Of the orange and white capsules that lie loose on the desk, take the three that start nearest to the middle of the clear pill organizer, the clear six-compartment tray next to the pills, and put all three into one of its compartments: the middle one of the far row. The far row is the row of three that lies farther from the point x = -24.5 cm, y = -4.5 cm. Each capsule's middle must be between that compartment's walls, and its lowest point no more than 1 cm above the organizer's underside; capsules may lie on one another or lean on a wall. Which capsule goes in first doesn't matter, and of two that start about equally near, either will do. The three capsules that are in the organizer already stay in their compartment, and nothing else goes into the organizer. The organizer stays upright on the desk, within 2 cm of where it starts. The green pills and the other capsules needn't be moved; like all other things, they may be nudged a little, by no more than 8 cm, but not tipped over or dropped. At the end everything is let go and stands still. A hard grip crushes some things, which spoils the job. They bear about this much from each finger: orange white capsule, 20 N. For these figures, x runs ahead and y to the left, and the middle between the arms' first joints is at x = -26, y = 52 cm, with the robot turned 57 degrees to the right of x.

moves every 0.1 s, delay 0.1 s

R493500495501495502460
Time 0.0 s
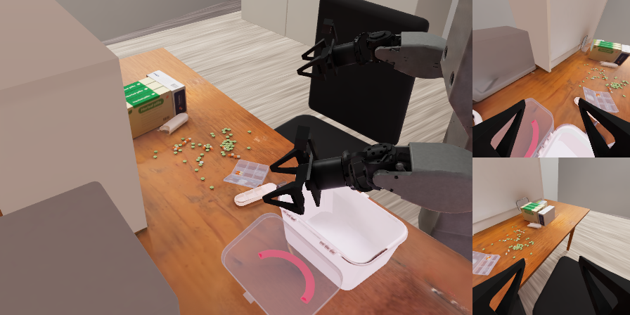C538 R545646545409535522525503597089e697638500 L516649422409537520522501598090e673637392

R486500490501490503460 L500500497
R480501486502485504460 L500500497
R476499486503483505460
R475500485504482505474
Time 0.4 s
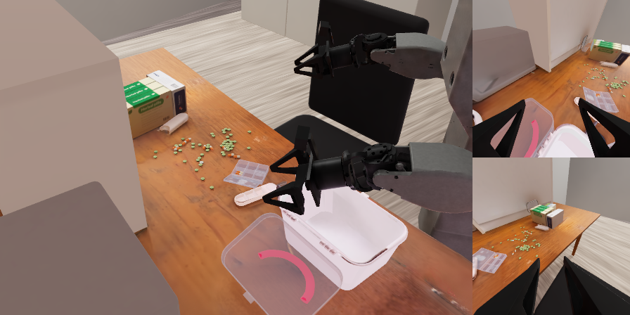C538 R540646541405530510511502599031e696639506 L516649422409537520522501598090e673637392

R476500486505482504489
R476500486505482504500
R476500486505481504500
R477501487506481504500
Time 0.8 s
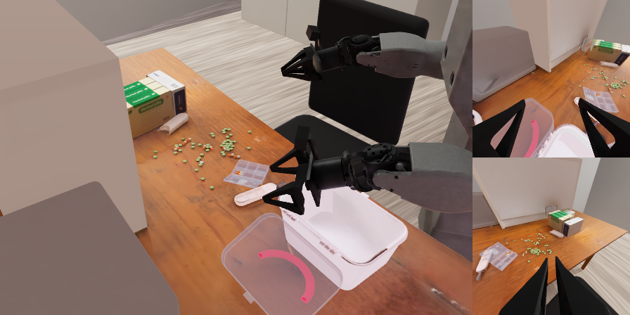C538 R530646533404524487485496599012e690640521 L516649422409537520522501598090e673637392

R478501488507482503500
R479502490508483503500
R479502490508483503500
R480503491509483502500
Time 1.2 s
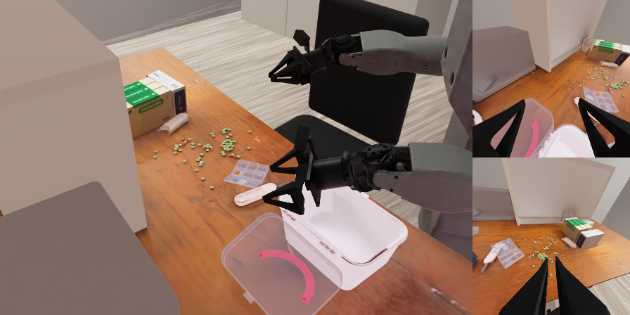C538 R522647527409521464461487591012e680640535 L516649422409537520522501598090e673637392

R480502492509484502500
R480502492510483502500
R480504492510483501500
R480504493511484501500
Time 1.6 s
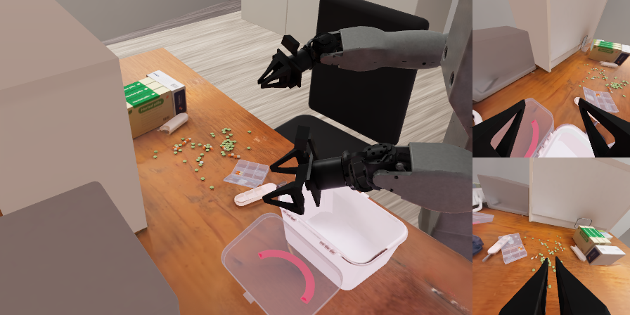C538 R515649521419524446441476577012e668639546 L516649422409537520522501598090e673637392

R481503495511485501500
R483504494512484501500
R483505495512485501500
R482505496512486500500
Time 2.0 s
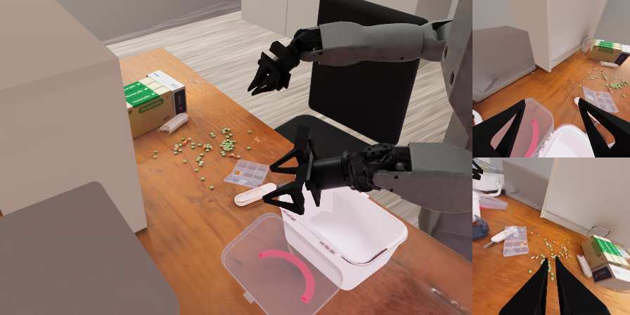C538 R508653515435533432425463555012e653636555 L516649422409537520522501598090e673637392

R483505496513486499500
R484505496513486499500
R484504498512487500500
R485506499513488499500
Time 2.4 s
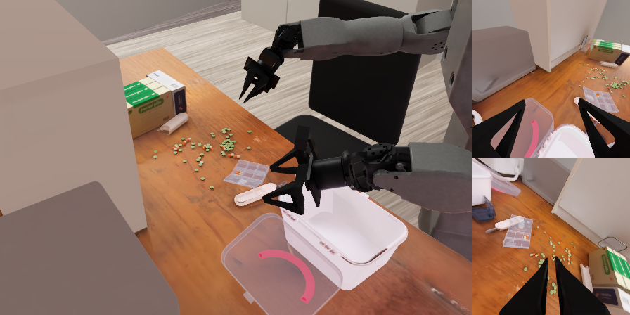C538 R503656511449545427416457532012e639632560 L516649422409537520522501598090e673637392

R486508497514488498500
R486508496515487498500
R485507498515488499500
R486507499515489498500
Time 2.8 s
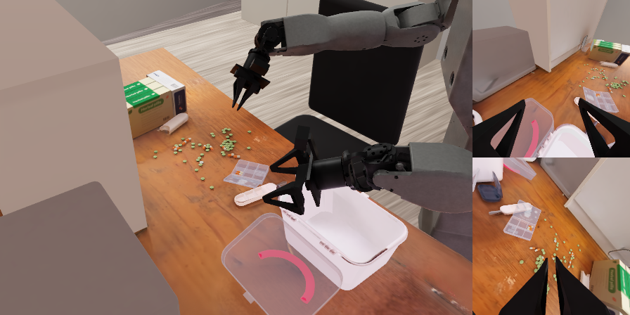C538 R499661509462560429411455510012e628629562 L516649422409537520522501598090e673637392

R488508497515490498500
R489509497515490497500
R489510497516490497500
R489510499516491497500
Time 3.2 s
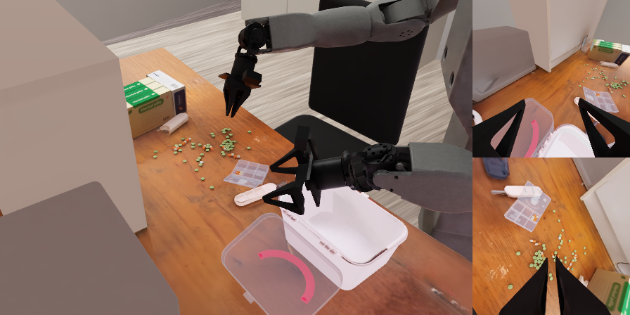C538 R496666507475575439410459487012e616624561 L516649422409537520522501598090e673637392

R491507499514493497500
R494505500509496498500
R496505501508497498500
R498507503508497498500
